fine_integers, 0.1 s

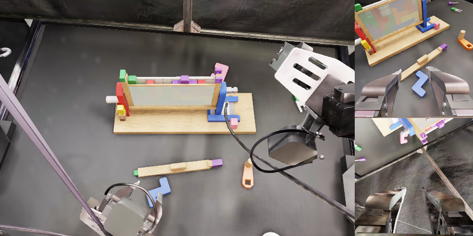R 137 -182 301, 76 25 -60, 9 88 47, 27. L -52 34 108, 82 -27 -50, -39 -91 -14, 39. Camera -168 -42 699, 42 5 -90, 11 -99 -1
13684,-18233,30063,3575,22374,5175,2723,-5177,3382,10751,25830,-6371,15216,3901

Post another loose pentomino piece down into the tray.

13684,-18243,30067,3596,22369,5175,2723,-8029,4696,9607,26280,-7459,13441,3960
